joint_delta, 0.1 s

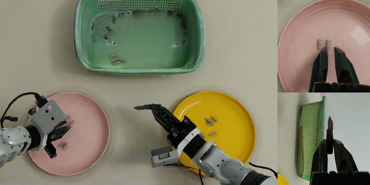R joints -44 -62 85 -9 -23 3 -31, 305 -29 99, 63 78 -5, 6 2 100, 11. L joints -40 86 -69 -17 -68 19 -13, 260 173 33, 45 -46 -77, -70 -72 2, 12. Camera 81 -18 927, 30 3 -95, 11 -99 0

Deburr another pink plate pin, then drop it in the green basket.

R500500500500500500500489 L493465500522495515519499
